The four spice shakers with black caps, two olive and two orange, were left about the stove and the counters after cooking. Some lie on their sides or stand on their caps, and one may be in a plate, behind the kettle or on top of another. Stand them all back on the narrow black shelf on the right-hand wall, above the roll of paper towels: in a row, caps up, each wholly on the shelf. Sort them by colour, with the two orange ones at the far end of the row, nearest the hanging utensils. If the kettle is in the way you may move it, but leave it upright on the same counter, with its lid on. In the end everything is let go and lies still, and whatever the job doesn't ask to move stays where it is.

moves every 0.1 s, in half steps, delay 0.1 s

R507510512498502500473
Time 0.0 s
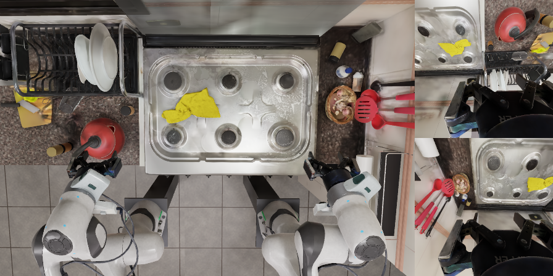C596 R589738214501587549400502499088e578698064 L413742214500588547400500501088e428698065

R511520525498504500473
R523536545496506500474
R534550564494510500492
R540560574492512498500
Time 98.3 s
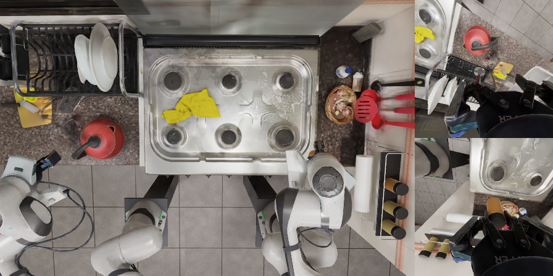C596 R596756205529596499489505599043e570681087 L361751207488597523411500454087e435679092

R564442500
R566442502502506500490e480498509
R570440502502508498490e479496513
R582438501502510496490
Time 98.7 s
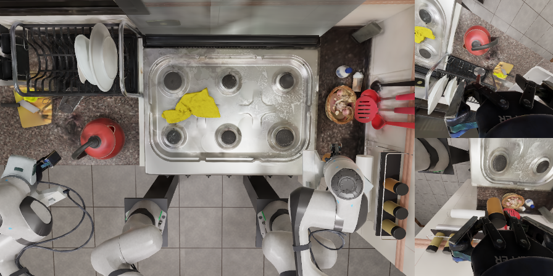C596 R607753203531595497498504600043e568681086 L361751207488597523411500454087e435679092

R568442504
R570444504502504498490
R574446506502506498490
R586446505500510498490
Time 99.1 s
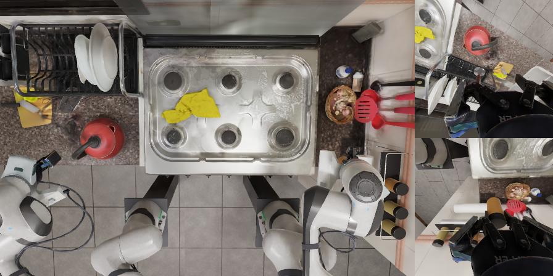C596 R618749200533594495506503600043e565681087 L361751207488597523411500454087e435679092

R573450510500506498490
R577452514500508498490
R583454517500508496490
R593456519500510496490
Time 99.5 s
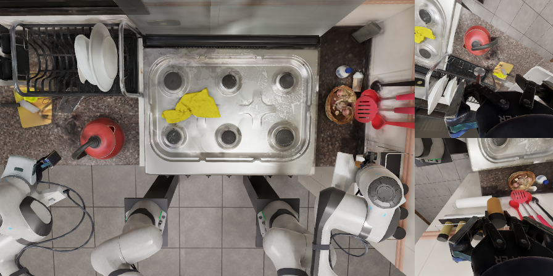C596 R629746196535593493515501599043e564681088 L361751207488597523411500454087e435679092

R582460525500508498490
R586466529500508498490
R588468531500506498490
R588470531500506496490
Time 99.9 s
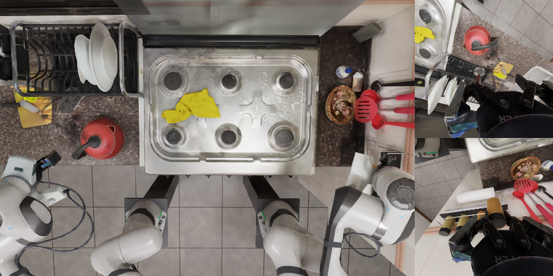C596 R640744194536593491522501597043e564679092 L361751207488597523411500454087e435679092

R582472531500506498490
R568472532
R558474533500500498490
R552476535
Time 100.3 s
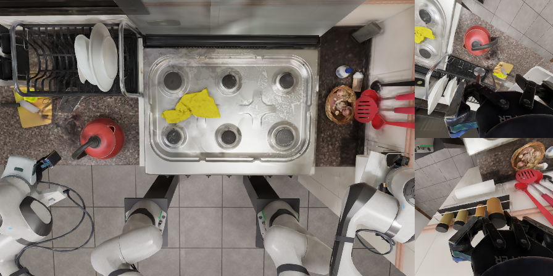C596 R649744193536593489527500596043e565677096 L361751207488597523411500454087e435679092

R548476533
R544478534
R542476534
R542476534500496498490
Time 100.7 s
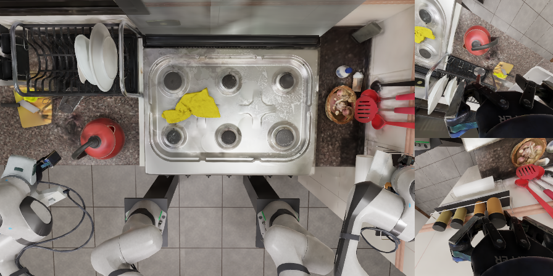C596 R652745193537592489529500596043e566676097 L361751207488597523411500454087e435679092

R542476532
R540476532
R536476532500494500490
R530476534500494500490
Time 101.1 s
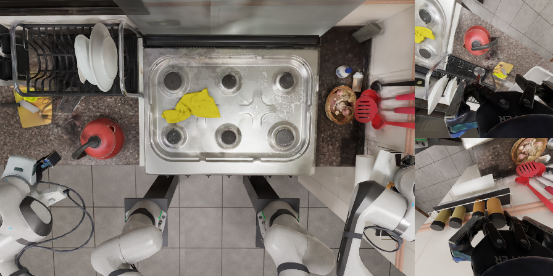C596 R654745193537592489530500595043e567676098 L361751207488597523411500454087e435679092

R526474535498492500490
R524474535498492500490
R524474533498492500490
R524474533498492500490
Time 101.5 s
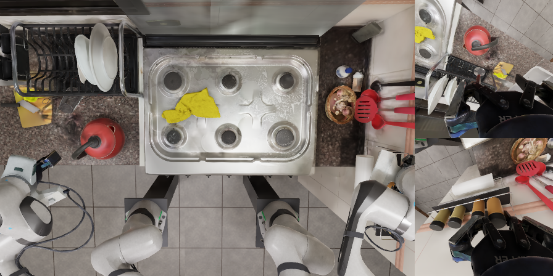C596 R655745194537592489529500596043e567676100 L361751207488597523411500454087e435679092

R522476531500494500490
R517480525
R511484517
R502490508
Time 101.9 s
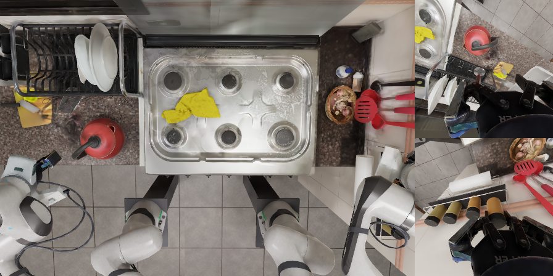C596 R658743197538592489527501596043e569674103 L361751207488597523411500454087e435679092

R496494500
R494498496
R492500494
R492500494
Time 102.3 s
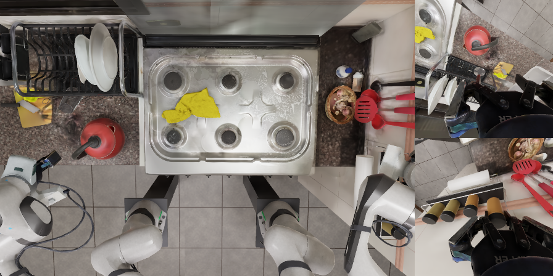C596 R659742198538592489527501596043e569674104 L361751207488597523411500454087e435679092

R492500494
R492500496
R492500494
R494500494
R494498494
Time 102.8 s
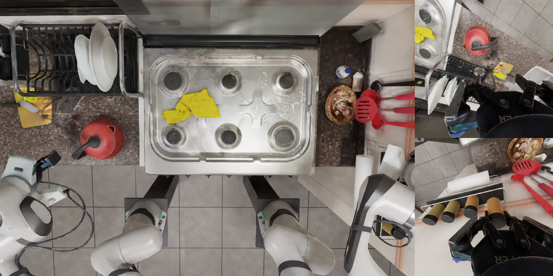C596 R658742198537592489527500596043e569674104 L361751207488597523411500454087e435679092

R494500494
R496500494
R496502496
R498502496
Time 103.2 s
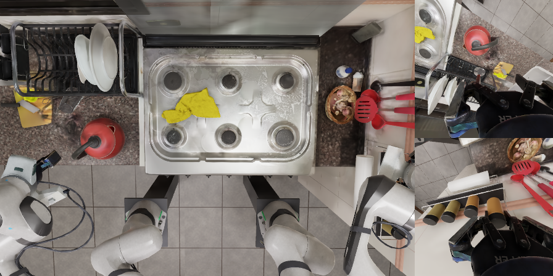C596 R658742198537592490527500596043e569674103 L361751207488597523411500454087e435679092

hold
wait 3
R502512502
R504524504
R506536504
